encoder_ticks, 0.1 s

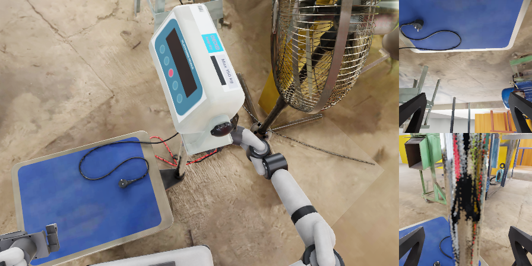R joints -59 80 -61 -99 85 -20 -57, 491 -208 600, 42 91 0, 91 -42 -1, 89. L joints 51 76 111 -141 16 -67 -85, 279 253 507, 56 -2 -83, -3 100 -5, 89. Camera 111 -87 1440, 38 -14 -91, -17 -98 8
1382,2960,1353,919,3020,1823,1402,89,2631,2915,3311,447,2230,1290,1081,89

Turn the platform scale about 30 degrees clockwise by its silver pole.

1384,2915,1377,953,3004,1847,1366,89,2631,2915,3311,447,2230,1290,1081,89
